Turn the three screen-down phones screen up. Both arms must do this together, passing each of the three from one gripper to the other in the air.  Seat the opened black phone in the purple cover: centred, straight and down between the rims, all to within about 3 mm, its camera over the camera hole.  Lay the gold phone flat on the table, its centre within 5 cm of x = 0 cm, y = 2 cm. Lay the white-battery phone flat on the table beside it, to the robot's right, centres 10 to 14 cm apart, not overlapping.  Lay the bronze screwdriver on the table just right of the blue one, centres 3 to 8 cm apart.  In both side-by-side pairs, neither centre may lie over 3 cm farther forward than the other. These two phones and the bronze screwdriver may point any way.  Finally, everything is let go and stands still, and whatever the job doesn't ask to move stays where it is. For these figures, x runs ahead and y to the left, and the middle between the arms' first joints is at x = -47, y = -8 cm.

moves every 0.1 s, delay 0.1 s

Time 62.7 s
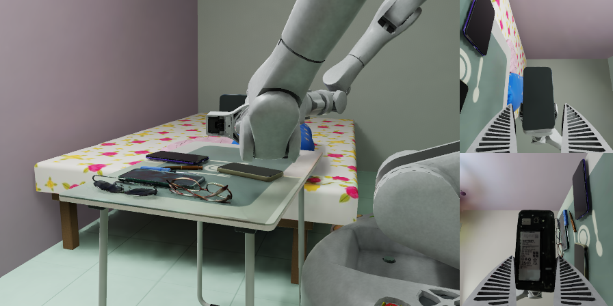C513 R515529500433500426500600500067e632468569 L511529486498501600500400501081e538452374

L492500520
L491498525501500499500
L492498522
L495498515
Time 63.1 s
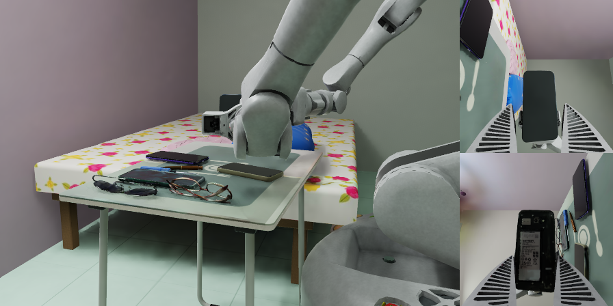C513 R515529500433500426500600500067e632468569 L508529493498501600499400501081e536454378

L496498513
L496498513
L497498511e501503502
L498498509e501503500
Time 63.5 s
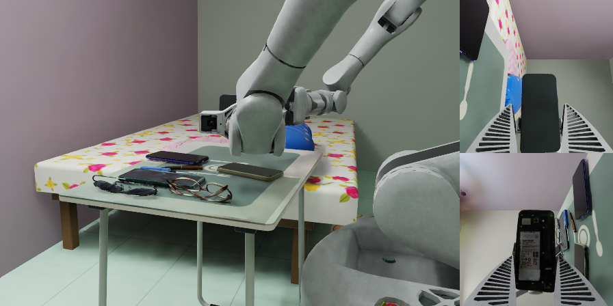C513 R515529500433500426500600500067e632468569 L506529497498501600500400501081e536455381

L502503506
L502501507500500499500
L500499507
L500499507
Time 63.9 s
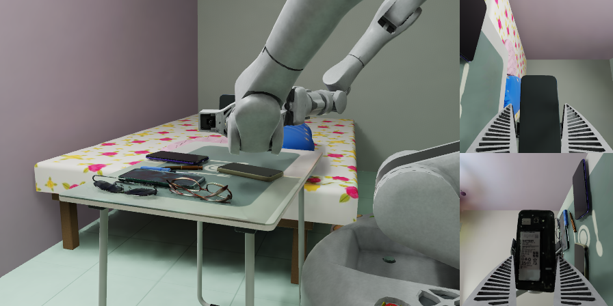C513 R515529501433500426500600500067e632468569 L506529500498501600499400501081e536455382

L500499505
L499499504
L498499505
L498498504500499500495
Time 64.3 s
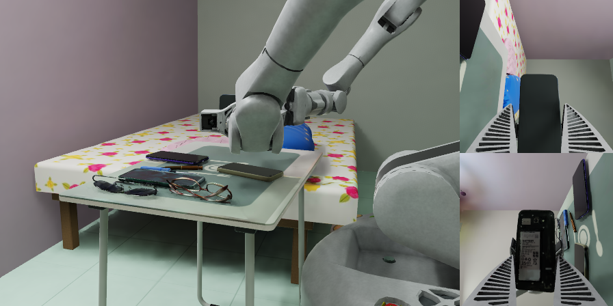C513 R515529501433500426500600500067e632468569 L507529501498501600499400501081e536456383

L498498502500499500495
L499498501500500500476
L498498501500500500479
L498499501500499500488
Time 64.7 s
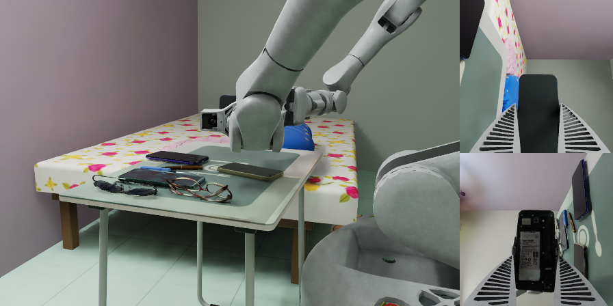C513 R515529501432500426500600500067e632468569 L507529502498501600498400501068e536456383

L498499500500499500489
L498499500500500500489
hold
hold
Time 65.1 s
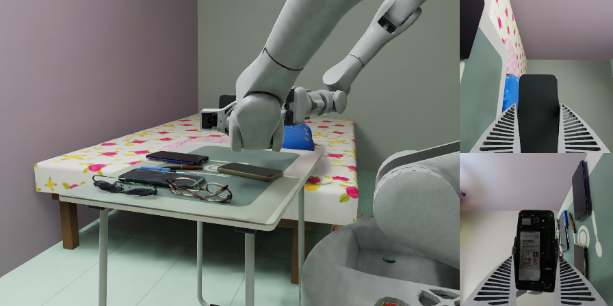C513 R515529501432500426500600500067e632468569 L507529502498501600498400501067e536456383

hold
hold
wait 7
R501500499500500500520
R501500499500500500520
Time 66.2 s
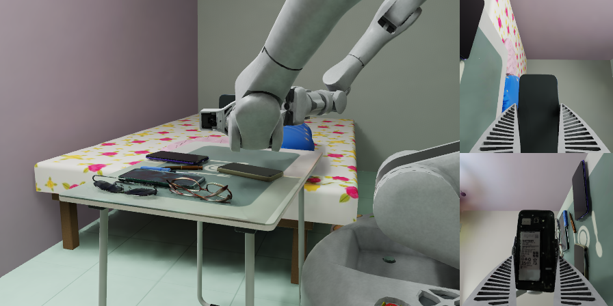C513 R515529501432500426500600500071e632468569 L506529502498501600498400501067e536456383

R501501500501500500515
R500503502
R507502511
R516501519
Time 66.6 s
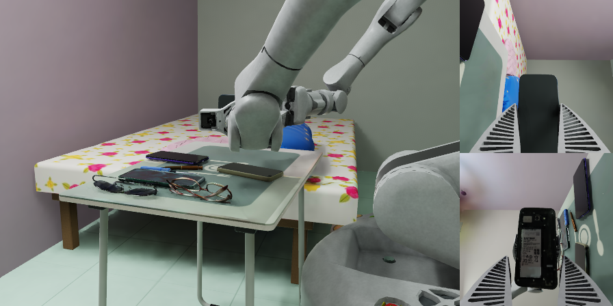C513 R516529501433500426500600500085e633468569 L506529502498501600498400501067e536455383

R522499526 L502501500498500502490
R523497529 L503503500495501503490
R522496529 L503503499494501503490
R519493531 L504505499490502506490
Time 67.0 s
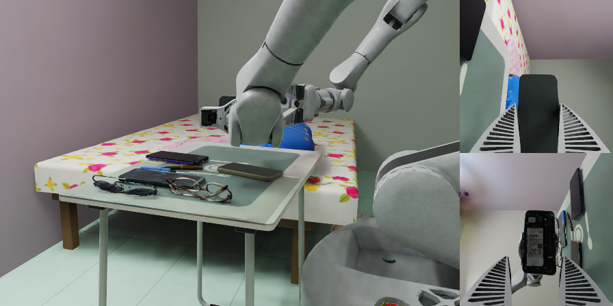C513 R524528510433500426500600500085e638465572 L506530502498506600501400506067e535453380

R517491534e516494504 L506508499486503508490
R511494524e512498501 L502502499490501506490
R513501518 L502501499489501506490
R513497518 L506507499485503508490
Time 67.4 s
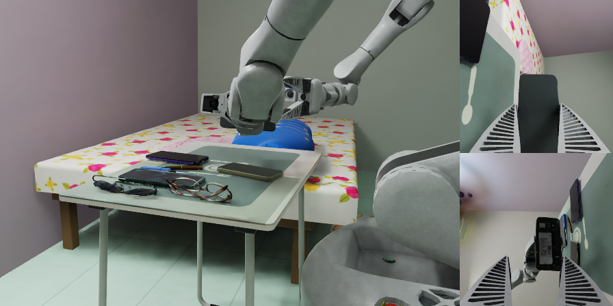C513 R530524520433500426499600501085e643462573 L508533502499522598509403522067e535446375

R510494520 L505505500484503510490
R507494518 L504505500483503510490e503483486
R505496514 L505506499483503510490e503485489
R504497512 L508507499483503509490
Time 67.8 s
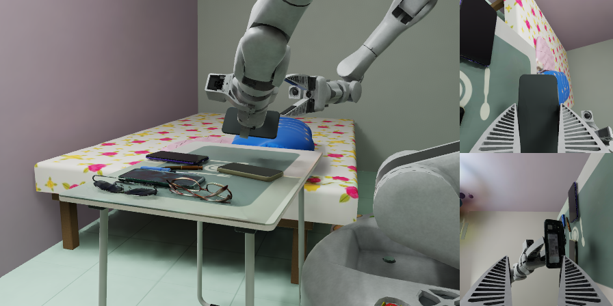C513 R534523526433500426500600500085e645461574 L510537502498545589523413544067e535438370

R504497509 L508507500483503510490
R503497508 L506505501483504510490
R502498506e504503498 L506506501483504510490
R502499506e504504498 L507505503484504510490
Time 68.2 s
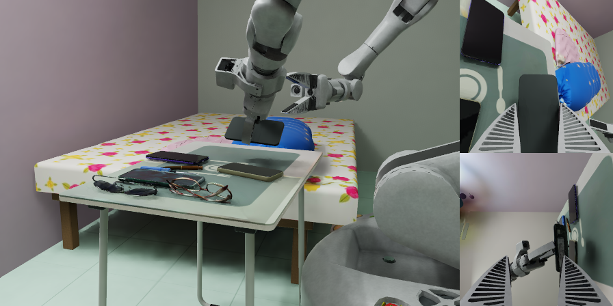C513 R535521529433500426499600501085e646460574 L512541501494566575535431563067e534433370

R506506503 L508506503484504510490
R503504501 L508506503483504510490e490500521
R500501501 L509506503483504509490e490502526
L512509503483504509490
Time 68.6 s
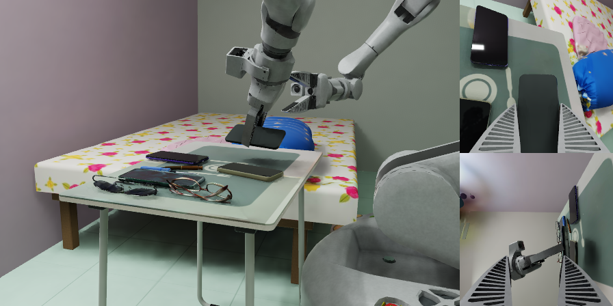C513 R536521530433500426500600501085e647461574 L513544500486581557546454576067e530431378

L513509503483504509490
L511506505483504509490
L509506505485504508490
L506506505487504508490
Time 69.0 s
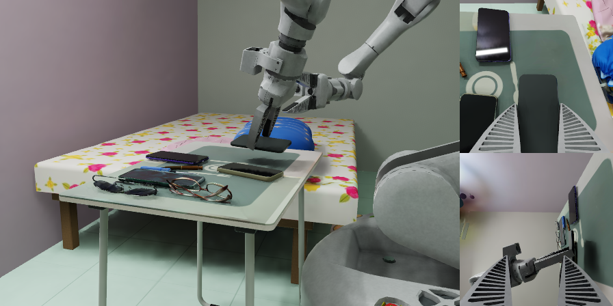C513 R536521530433500426500600501085e647461574 L516548500477590537553480582067e527431393

L505506503489503506490e496488543
L505506503491502505490e498483541
L498504506495501505490
Re503505498 L499508505497501503490
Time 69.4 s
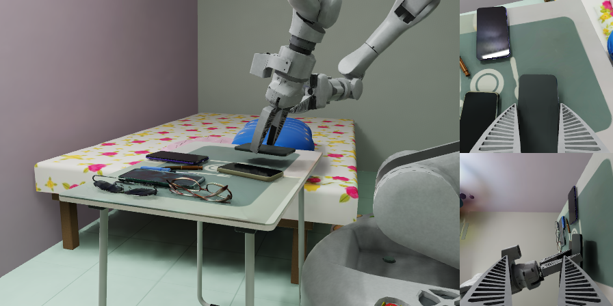C513 R536521530433501426500600501085e647461574 L518551500470593523557497582067e525428409

Re503506497 L500510501e501492518
R506507498 L501509500e501489517
L496502505
R498498502 L497503503
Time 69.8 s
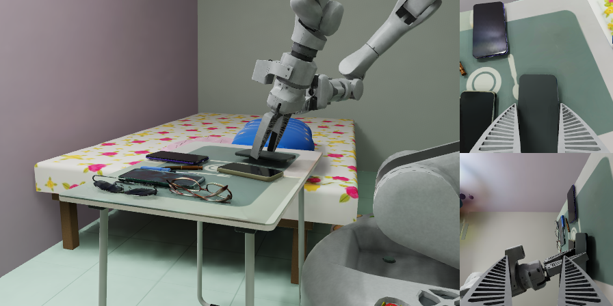C513 R536522530433501426501600500085e648462573 L519555500470593522557499582067e526426415

R498497502 L500504500e502489513
L500505500e503486517
L496499506
L497500505
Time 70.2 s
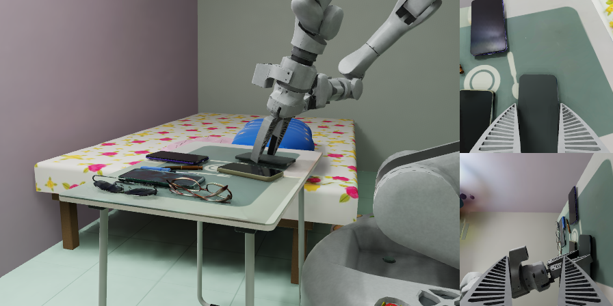C513 R536521530432500426500600501085e648462573 L519557500470593522557499582067e526423418

L500504501
L500505500e504489516
L501504500e504488515
L497497503
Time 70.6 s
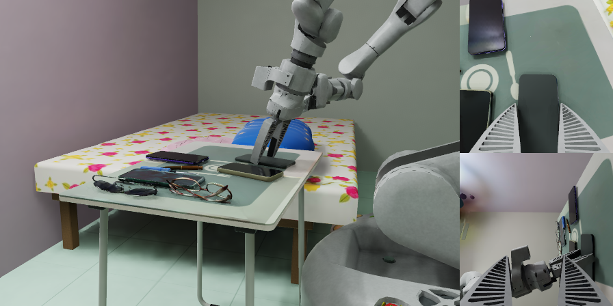C513 R536521530432500426500600501085e648462573 L519558500470593522557499582067e527421421

L499499502
hold
hold
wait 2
L500500500499500500518
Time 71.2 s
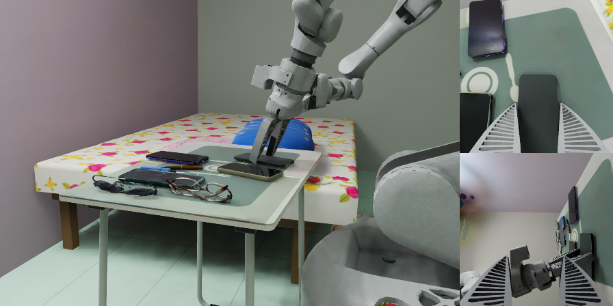C513 R536521530432501426500600501085e648462573 L519558501469593522557499582067e527419423

L500500500499500500518
L500500500499501500514
Le504487512
L500490500e505478512
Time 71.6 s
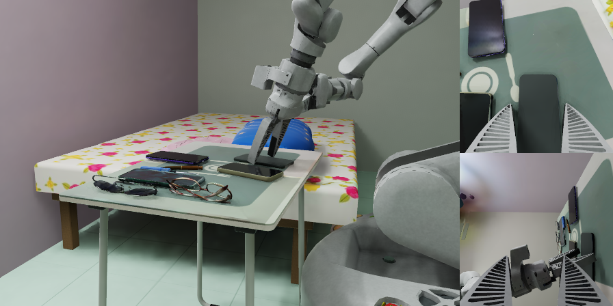C513 R536521530432501426500600501085e648462573 L519559500470593521557500582083e528418423

L497478503
L500470498
L500463494
L499459489501499500500e505458488
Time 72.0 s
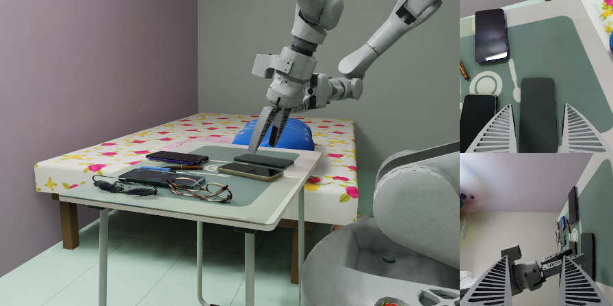C513 R536521530432501426500600501085e648462573 L519550500469593521558500582083e529409424

L499460483e507456485
L497464486
L497472487
L499486490
